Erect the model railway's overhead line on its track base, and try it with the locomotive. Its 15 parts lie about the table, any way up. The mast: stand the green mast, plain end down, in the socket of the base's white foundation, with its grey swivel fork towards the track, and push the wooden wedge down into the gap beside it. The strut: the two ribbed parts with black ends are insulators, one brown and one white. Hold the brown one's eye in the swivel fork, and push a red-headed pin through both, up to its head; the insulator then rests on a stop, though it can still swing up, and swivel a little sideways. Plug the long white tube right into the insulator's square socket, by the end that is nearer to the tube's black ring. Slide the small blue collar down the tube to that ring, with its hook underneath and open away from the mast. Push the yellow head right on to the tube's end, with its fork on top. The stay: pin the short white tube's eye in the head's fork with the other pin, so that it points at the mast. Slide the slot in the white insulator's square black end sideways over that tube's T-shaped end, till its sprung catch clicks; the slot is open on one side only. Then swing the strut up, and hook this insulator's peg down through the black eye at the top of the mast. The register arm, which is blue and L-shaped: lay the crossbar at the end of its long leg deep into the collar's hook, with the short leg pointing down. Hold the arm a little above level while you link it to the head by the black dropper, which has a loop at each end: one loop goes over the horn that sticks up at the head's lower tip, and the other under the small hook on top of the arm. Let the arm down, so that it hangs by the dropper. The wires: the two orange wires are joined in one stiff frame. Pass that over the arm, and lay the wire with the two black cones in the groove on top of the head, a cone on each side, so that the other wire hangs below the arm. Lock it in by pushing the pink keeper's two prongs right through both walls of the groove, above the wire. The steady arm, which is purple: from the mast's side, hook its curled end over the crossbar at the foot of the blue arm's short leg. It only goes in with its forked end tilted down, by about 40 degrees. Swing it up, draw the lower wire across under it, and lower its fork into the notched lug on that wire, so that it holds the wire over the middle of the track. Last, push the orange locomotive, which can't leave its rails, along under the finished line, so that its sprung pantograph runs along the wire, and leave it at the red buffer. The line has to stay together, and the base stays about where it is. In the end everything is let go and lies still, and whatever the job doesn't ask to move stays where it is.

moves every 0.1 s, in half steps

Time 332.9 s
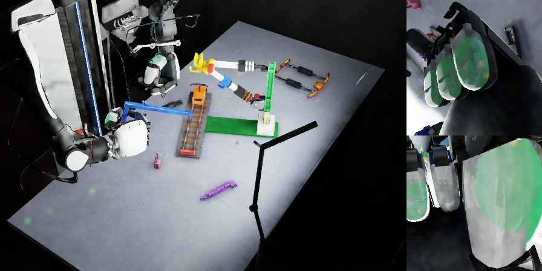C545 R444721500495474596406469487012 L459726533489498401529596495026

L511506523505524471500
L510504521503524470500
L512504517503522470500
L510504517503522470500
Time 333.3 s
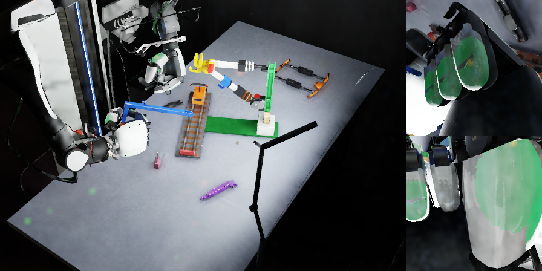C545 R444721500495474596406469487012 L460727537472505404547588491026

L510504515503522470500
L509504513503524470500
L511504513503524470500
L513502511501522470500
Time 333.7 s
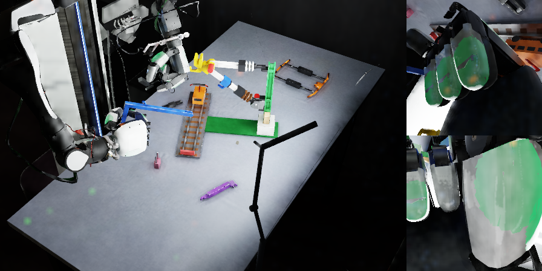C545 R444721500495474596406469487012 L462729540457515411562577484026

L513502509501522470500
L511504509501524468500
L511504509503524468500
L511506509503524470500
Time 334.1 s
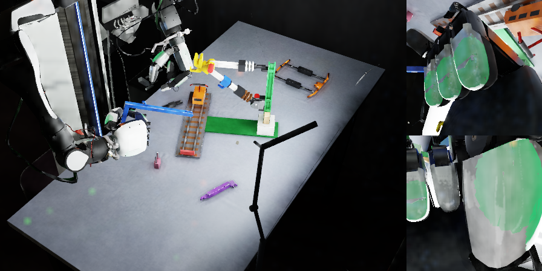C545 R444721500495474596406469487012 L464730542447527420574562473026

L513506507503522470500
L515506504503522470500
L513506505503522470500
L511508507505522469500
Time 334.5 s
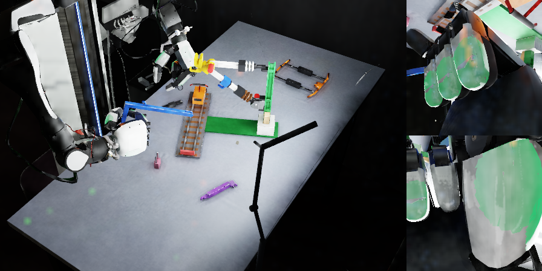C545 R444721500495474596406469487012 L468731543443542429581546462026

L511510507505524469500
L509512507505524471500
L509512507507524471500
L509514507509522469500
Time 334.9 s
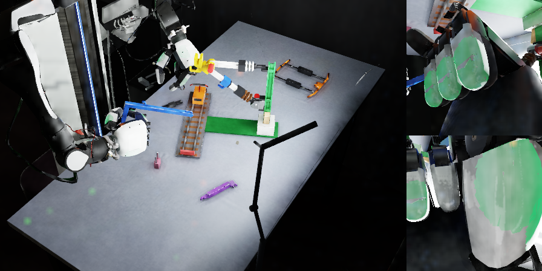C545 R444721500495474596406469487012 L470734545443558441582530451026

L509514505507522471500
L505516506507524473500
L505518508509526473500
L507520509511524471500
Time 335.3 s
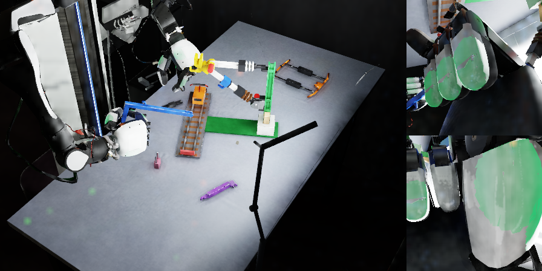C545 R444721500495474596406469487012 L472736547448573455577517439026

L505520508511524471500
L503520508511524473500
L499522506509524475500
L499522508511524475500
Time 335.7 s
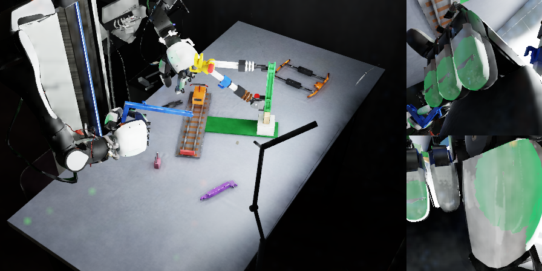C545 R444721500495474596406469487012 L474740549459586469569507428026

L499524508511524473500
L496524504511524475500
L494526505511526475500
L490528501508518483500
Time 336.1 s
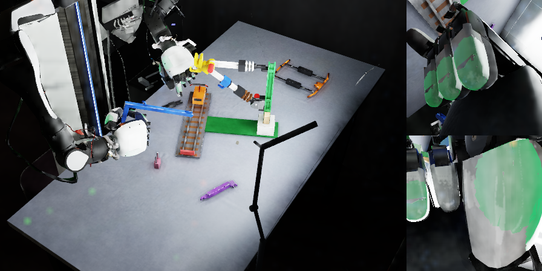C545 R444721500495474596406469487012 L476744551472594482557501418026

L488530499505510491500
L488528499504506496500
L490522499502506496500
L492518499502506496500
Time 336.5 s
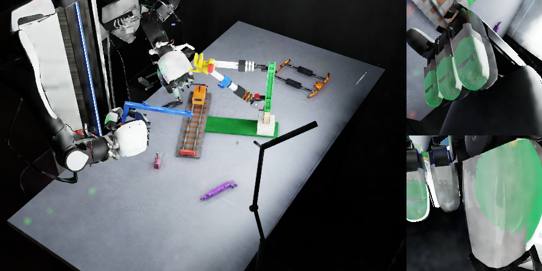C545 R444721500495474596406469487012 L475748551476596485554500416026

L494518499502506496500
L496518498502506496500
L496516500
L496510500
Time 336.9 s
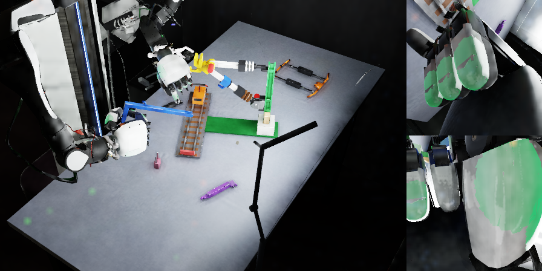C545 R444721500495474596406469487012 L474751551478597487551500414026

L496506500
hold
hold
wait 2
L500512500500502500500
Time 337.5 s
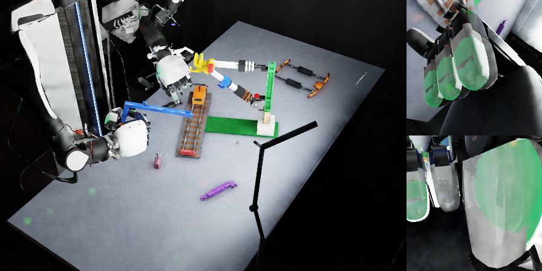C545 R444721500495474596406469487012 L474752551478597487551500414026

L498522500
L498526500500504500500
L494522501
L496518498500504500500
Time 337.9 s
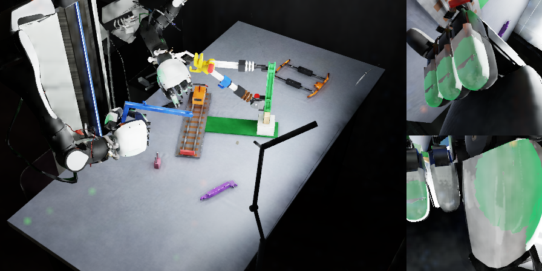C545 R444721500495474596406469487012 L474755551478597487549499413026

L496516500
L494516499
L494516499
L494514499
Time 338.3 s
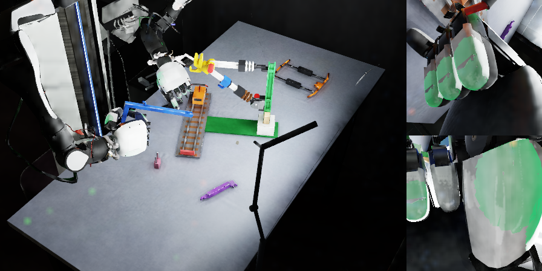C545 R444721500495474596406469487012 L474758551479597487549499413026

L496508498
L498506500
L498506498
L498506498
L498506500
L498506500
L498506498
L498506500
L498504500
L498504498
L498506500
L498506500
L498504500
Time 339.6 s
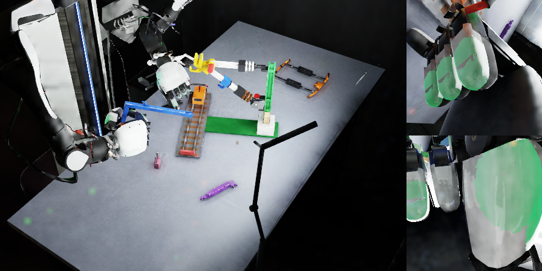C545 R444721500495474596406469487012 L474758551479597487549498413026

L498508500500502502477
L498510500500502502477
L500510498500502502485
L506510495
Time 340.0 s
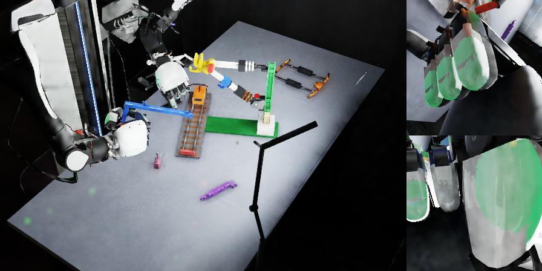C545 R444721500495474596406469487012 L473759552478597487548500412013

L506510495
L506510495
L506508495
L506508495
L506508495
L506508495
L508508495
L506508495
L506510495
L506510495
L508508495
L507508493
L506508495
L506510495
L506510495
L508486495
L508462495
L508434495495494507500
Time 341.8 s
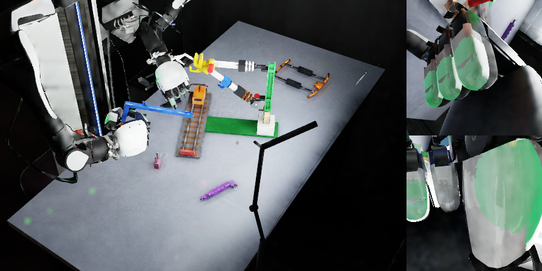C545 R444721500495474596406469487012 L472756551476596487548501412012

L508416495487488511500
L512436499489490507500
L516452500487486509500
L510460499482482518500
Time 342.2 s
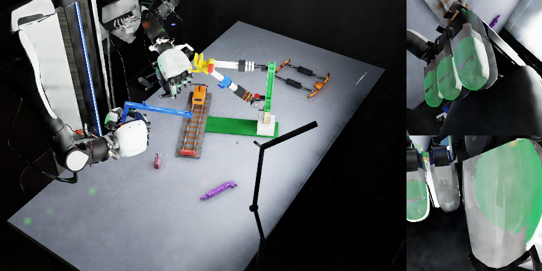C545 R444721500495474596406469487012 L472745549467591476556498417012

L508456497480480522500
L512456497480482520500
L514454497478482520500
L514452497478482520500
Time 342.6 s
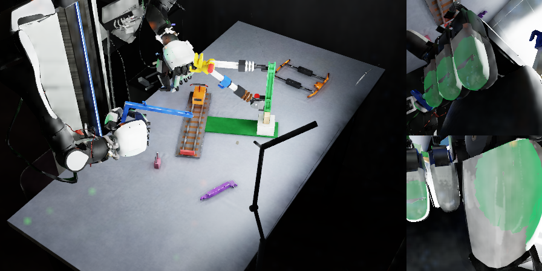C545 R444721500495474596406469487012 L471737547455578457566497425012

L514450497478484520500
L514448499478484522500
R503510528505506491493 L516448500480486520500
R506518556512512481493 L518450502484486516500
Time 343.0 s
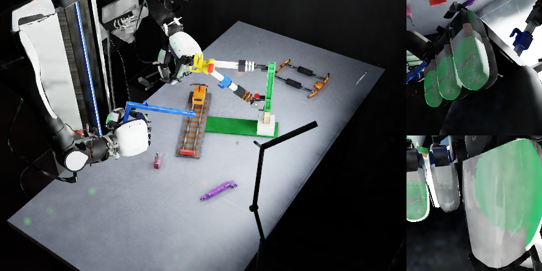C545 R445722501497475597403476491012 L472728545447561441574499433012

R501516562517510486493 L519464504489490509500
R502510574519510490493 L516460502487492511500
R514504577519518486493 L512452501484490518500
R513500567517516488493 L512458503487492513500
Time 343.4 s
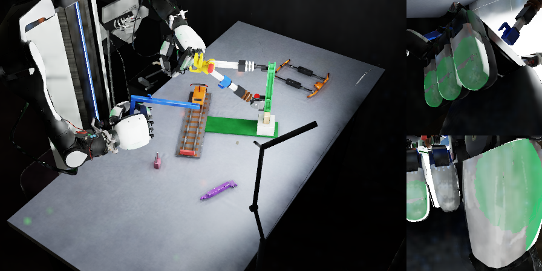C545 R448724512505467594401486500012 L473721545444547432578503438012

R518496571517512488493 L517460506489492511500
R530496571515516486493 L517454504486490516500
R536494571517516486493 L519454506487490513500
R530484577517510490493 L521456506489490513500
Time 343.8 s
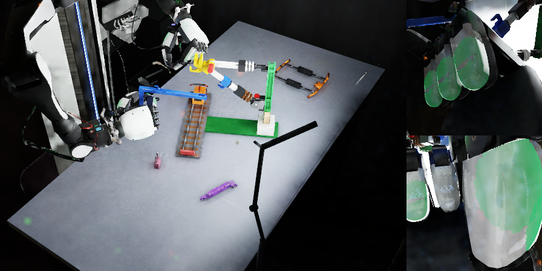C545 R454724523512461591401495511012 L475713545443533425581508442012

R527480580513508493493 L521456504490490515500
R527474580512508495493 L519456504488490515500
R514480555510502497493 L522452502486486518500
R501488528508498499493 L526450501486484522500
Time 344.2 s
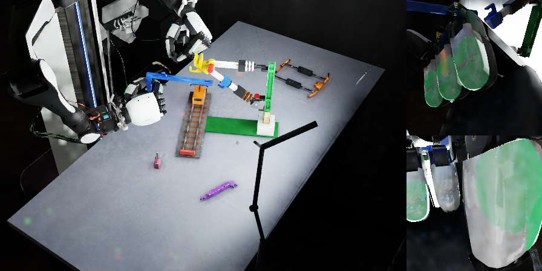C545 R458721534514456589401498515012 L478705545445517418584515447012

R497498508 L528448497485482526500
L528450495483482526500
L527452491481480526500
L527456491483482526500
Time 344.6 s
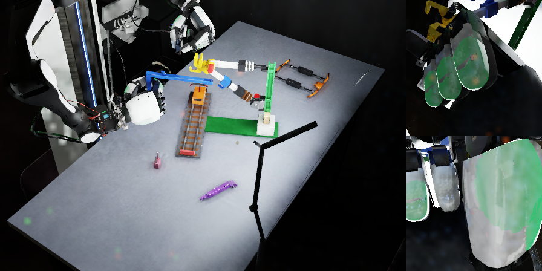C545 R458721535514455588401498515012 L482696543454496411585527455012

L525456487481482528500
L525456485479484528500
L523458486479484528500
L520460484481486528500
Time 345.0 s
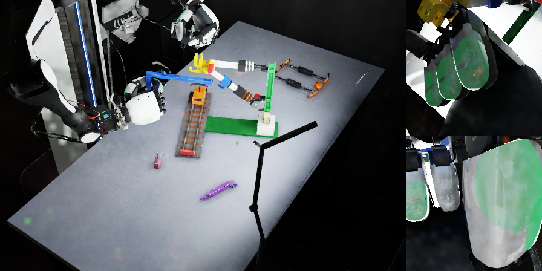C545 R458721535514455588401498515012 L487689540468476408583538461012

L518460484479486530500
L516458482477488531500
L514462482477490531500
L514462480477490533500
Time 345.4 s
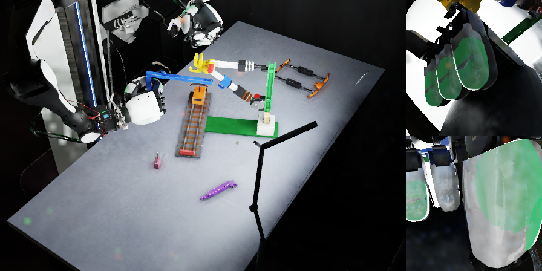C545 R458721535514455588401498515012 L491681537483458411578550462012

L512466479479492532500
L510464479477494533500
L502476486486496520500
L500480486488498517500
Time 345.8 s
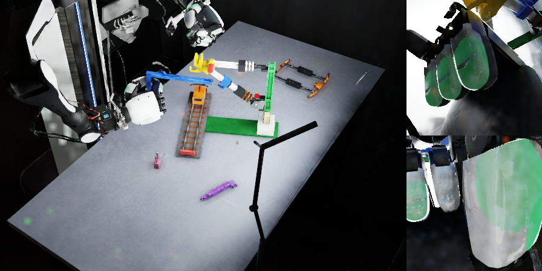C545 R458721535514455588401498515012 L494676534496446416570559459012

L502478486486498522500
L500478486486498520500
L499486490491500511500
L497488492493500509500
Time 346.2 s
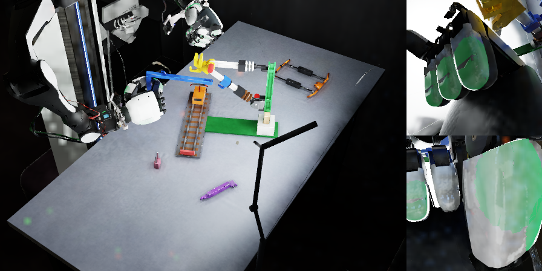C545 R458721535514455588401498515012 L494673532503440420564563456012

L501486492493498513500
L501484490492500515500
L499482490490500515500
L499484490489500513500
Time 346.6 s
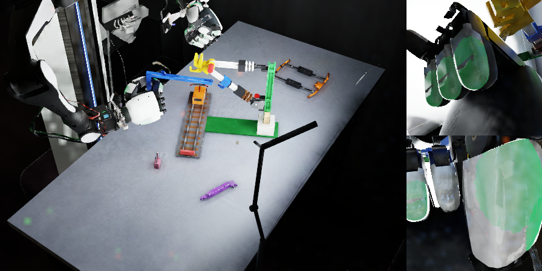C545 R458721535514455588401498515012 L495671531510436424558566453012

L497490494495500507500
L496496496
L498496498
L498496500
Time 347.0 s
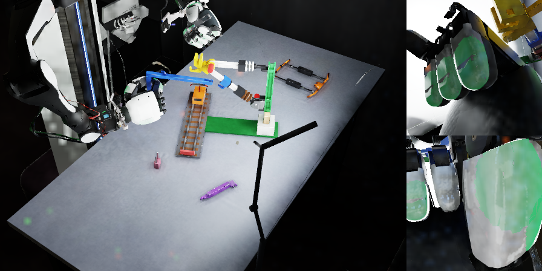C545 R458721535514455588401498515012 L495670530511436424557567452012

hold
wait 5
R508500499498500500493
R514500499496498500493
R516500498
